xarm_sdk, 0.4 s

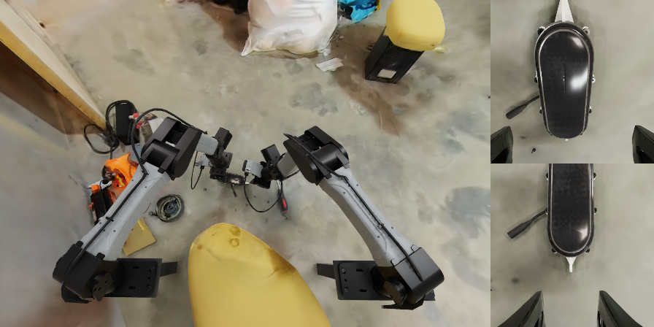R 360 -27 90, 10 54 -84, 98 -20 -2, 37. L 392 99 94, -2 -16 -99, 98 -20 1, 79. Camera 50 2 997, 39 1 -92, 1 -100 0
right.set_servo_cartesian([360.2, -27.5, 90.2, -178.8, -32.9, 77.6])
right.set_gripper_position(322)
left.set_servo_cartesian([392.3, 99.2, 93.5, 179.4, 9.3, 78.1])
left.set_gripper_position(685)

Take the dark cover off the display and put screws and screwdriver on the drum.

right.set_servo_cartesian([360.8, -15.0, 76.4, -178.2, -33.7, 77.6])
right.set_gripper_position(320)
left.set_servo_cartesian([389.7, 96.3, 87.6, 180.2, 10.0, 78.8])
left.set_gripper_position(680)
